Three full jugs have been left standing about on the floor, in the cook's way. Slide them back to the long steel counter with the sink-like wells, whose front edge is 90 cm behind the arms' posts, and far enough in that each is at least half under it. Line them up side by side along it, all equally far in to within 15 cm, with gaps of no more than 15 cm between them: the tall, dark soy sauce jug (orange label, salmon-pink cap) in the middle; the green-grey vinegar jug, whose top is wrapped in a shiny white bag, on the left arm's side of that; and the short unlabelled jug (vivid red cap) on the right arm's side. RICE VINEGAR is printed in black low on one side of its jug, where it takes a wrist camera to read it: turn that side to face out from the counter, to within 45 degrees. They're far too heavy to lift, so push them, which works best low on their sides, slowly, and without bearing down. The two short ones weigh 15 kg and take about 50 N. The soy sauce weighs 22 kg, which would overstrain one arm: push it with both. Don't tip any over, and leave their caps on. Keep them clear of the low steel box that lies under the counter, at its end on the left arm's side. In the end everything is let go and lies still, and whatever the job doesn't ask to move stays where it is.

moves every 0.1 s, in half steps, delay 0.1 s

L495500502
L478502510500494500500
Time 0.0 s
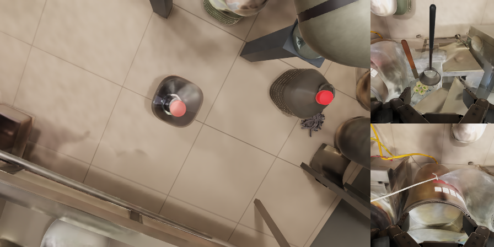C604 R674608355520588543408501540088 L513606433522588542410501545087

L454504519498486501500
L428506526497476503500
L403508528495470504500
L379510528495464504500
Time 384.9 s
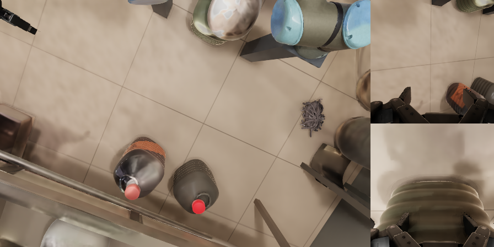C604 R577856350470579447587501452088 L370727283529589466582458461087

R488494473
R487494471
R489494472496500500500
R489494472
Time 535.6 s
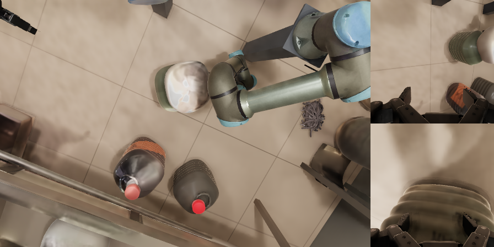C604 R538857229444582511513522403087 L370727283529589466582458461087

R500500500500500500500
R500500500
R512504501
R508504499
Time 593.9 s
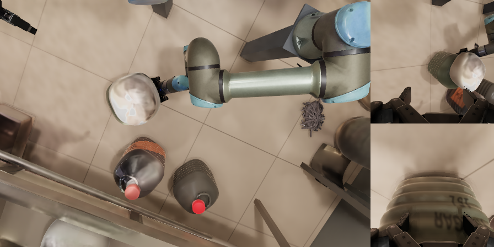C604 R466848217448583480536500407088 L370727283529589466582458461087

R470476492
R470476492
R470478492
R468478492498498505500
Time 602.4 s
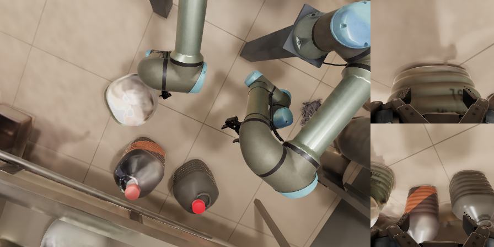C604 R562771168446572457562500422087 L471854218449582474537493407087

L500502504
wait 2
L493500499502502499500
L483500497502504499500
L477500493
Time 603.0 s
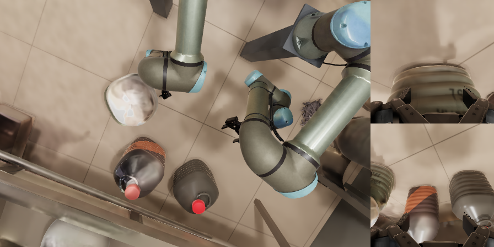C604 R562771168446572457562500422087 L470855219449582475536494407087

L475498487
L478496486
L481494487
L488490488
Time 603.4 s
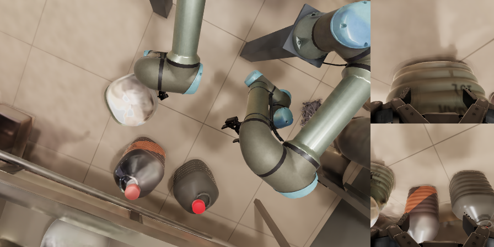C604 R562771168446572457562500422087 L466854218449582475535494407087

L492488486
L492488488
L492490488
L492492488
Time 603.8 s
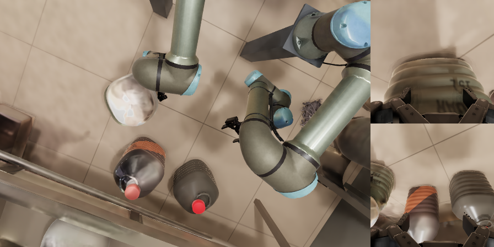C604 R562771168446572457562500422087 L465853216449582475535494407087

L492492488
L491494491
L490496492
L491498495
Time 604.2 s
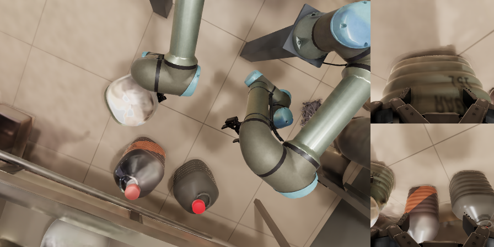C604 R562771168446572457562500422087 L464852215449582475535494407087

L490496493
L489496494
L486494493501502502500
L483492492
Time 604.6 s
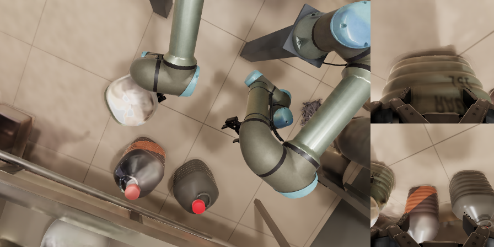C604 R562771168446572457562500422087 L464852215449582475536494407088

L481490493
L476488487499500503500
L475490489
L476486485
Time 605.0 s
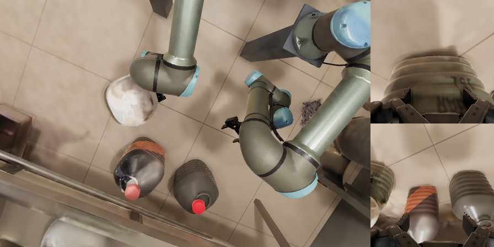C604 R562771168446572457562500422087 L463853216449583476536495407087

L471486485499500503500
L475484483499500503500
L472484482
L500500500500500500500
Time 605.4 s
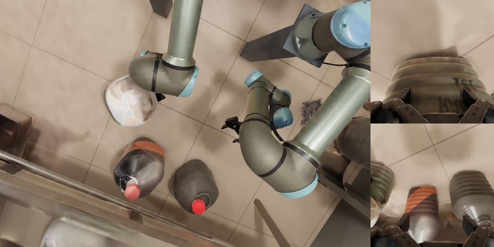C604 R562771168446572457562500422087 L462853216449583476537496407087

L500500500
L512504497
L507504497
L506504499
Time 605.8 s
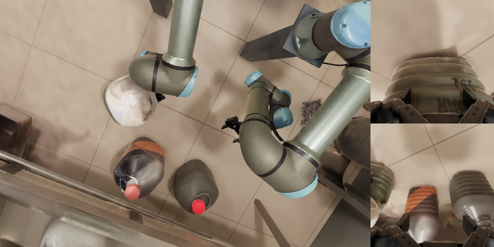C604 R562771168446572457562500422087 L463853216449583476537496407087

L496494495498498501500
L490488487495498502500
L489486485
L490488487
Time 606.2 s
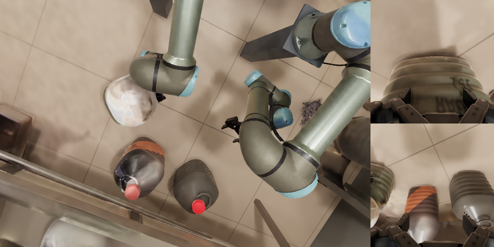C604 R562771168446572457562500422087 L462852214449582474538494408087

L492492493
L491490489
L488492488
L485490487
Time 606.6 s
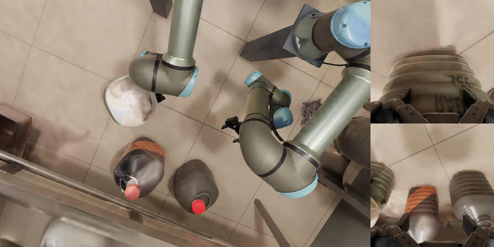C604 R562771168446572457562500422087 L462852214449582474538495408087

L483490486499502503500
L483486486
L482486484499500503500
L482484484
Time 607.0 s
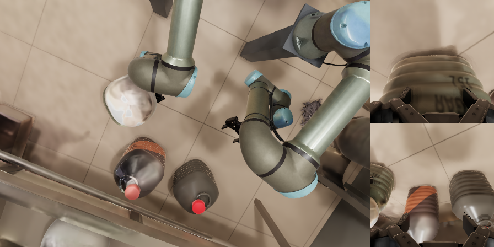C604 R562771168446572457562500422087 L461852215449583476538496408087

L481484482499500503500
L482482484
L481482482499500503500
L476482480
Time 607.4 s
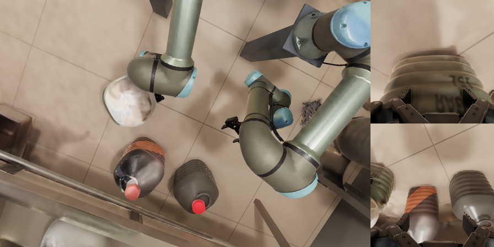C604 R562771168446572457562500422087 L461852215449583476539497408087

L473480475497498503500
L470480476
L473480475
L467480475499496503500
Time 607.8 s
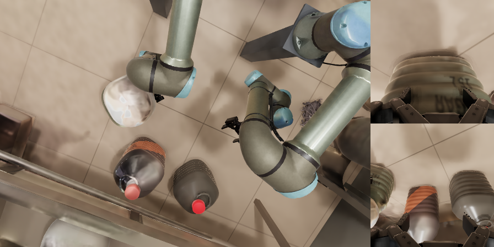C604 R562771168446572457562500422087 L459851215449583476540498409087

L475482478
L468482477
L500500500500500500500
L500500500
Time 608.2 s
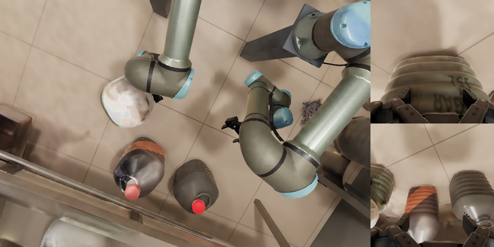C604 R562771168446572457562500422087 L458851214450583476541498409087

L507500501
hold
hold
L495492494496500502500
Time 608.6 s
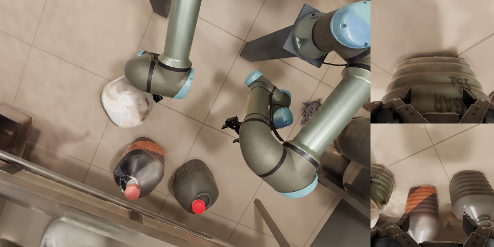C604 R562771168446572457562500422087 L459851215450583476541499409087

L488488488493500503500
L487486486495500502500
L490492492
L490490492
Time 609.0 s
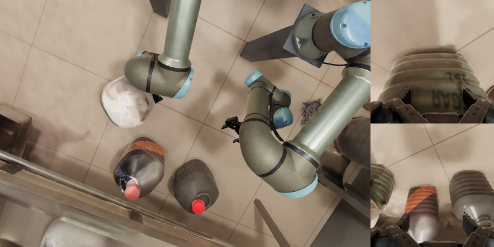C604 R562771168446572457562500422087 L458850213449582474542497409087

L488488488
L485488487
L484486483
L479486483
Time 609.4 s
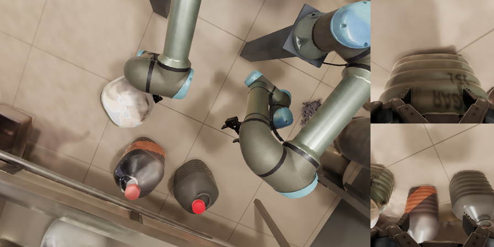C604 R562771168446572457562500422087 L458850214450583474542497409087

L480484480
L476484480
L477482478497502503500
L473484479
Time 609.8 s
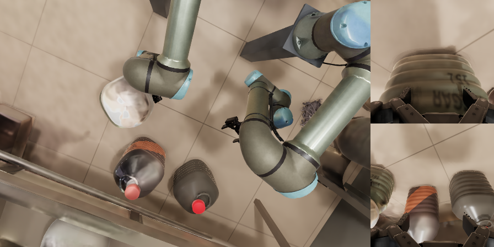C604 R562771168446572457562500422087 L457849214450583475542498409087

L473482479499500503500
L469482479
L472482477
L469482479
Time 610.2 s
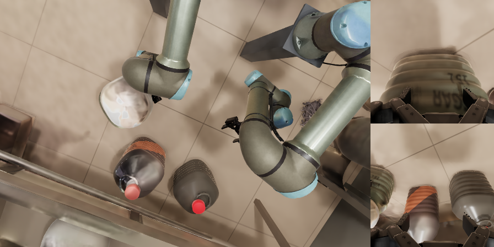C604 R562771168446572457562500422087 L456849214450583475542499409087

L500500500500500500500
L500500500
L508502503
L505502502
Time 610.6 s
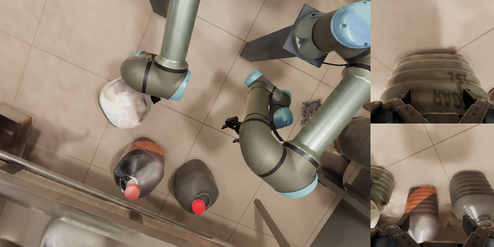C604 R562771168446572457562500422087 L456849213450583475543499410087

hold
L495494498498498501500
L489488494497498503500
L488486492
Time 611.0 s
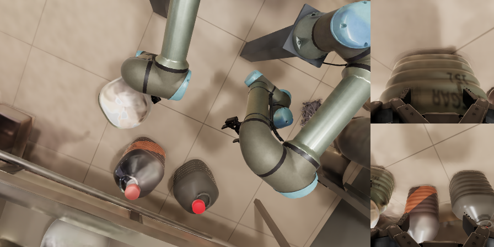C604 R562771168446572457562500422087 L455848213450583474544498410087

L490488492
L489488490
L488488488
L485488487
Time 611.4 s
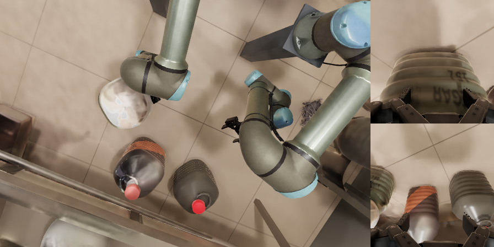C604 R562771168446572457562500422087 L455848213450583475544499410087

L483488486
L480486485
L481486482
L479482479
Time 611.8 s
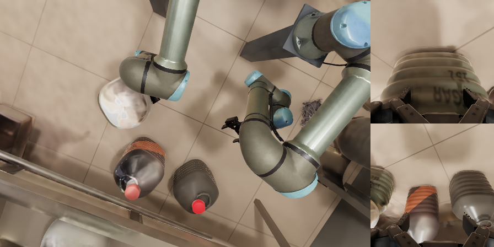C604 R562771168446572457562500422087 L454848213450583475544499410087

L478484479
L473480475495500502500
L472482477
L500500500500500500500
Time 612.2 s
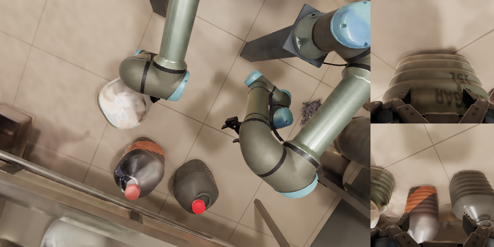C604 R562771168446572457562500422087 L454848214450583475544500410087

L500500500
L510502502
hold
hold
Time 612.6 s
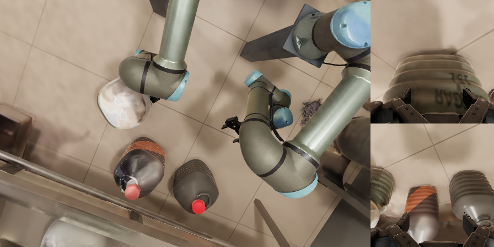C604 R562771168446572457562500422087 L454848214450583476544500410087

L504508498496500502500
L508520499
L513532501495502502500
L512528503
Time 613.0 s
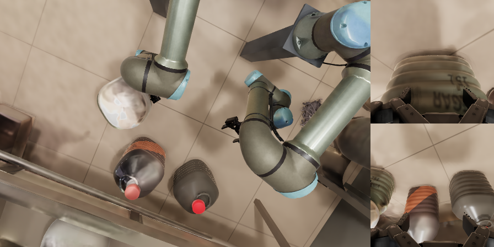C604 R562771168446572457562500422087 L455851213449582474544499410087

L509530500
L504532500
L504538498
L502528499
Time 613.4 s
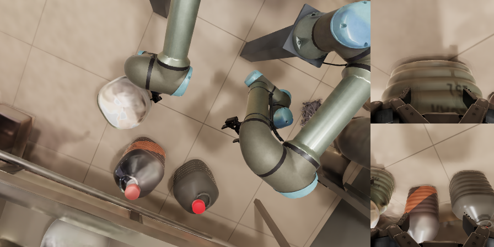C604 R562771168446572457562500422087 L456856213449582474543498410087

L492514497
L484504494
L481496491
L483492488
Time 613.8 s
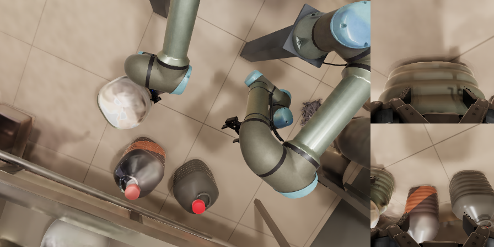C604 R562771168446572457562500422087 L454858212449582474543498410087

L487490491
L490488487
L489488490
L487486486
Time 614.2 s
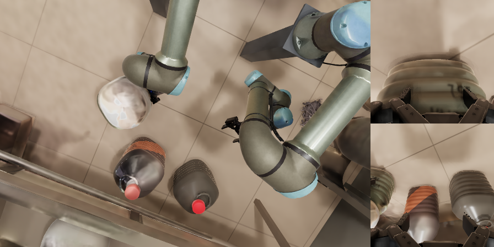C604 R562771168446572457562500422087 L454857211450582474544499410087

L484486485
L482484484
L481484482
L481484482
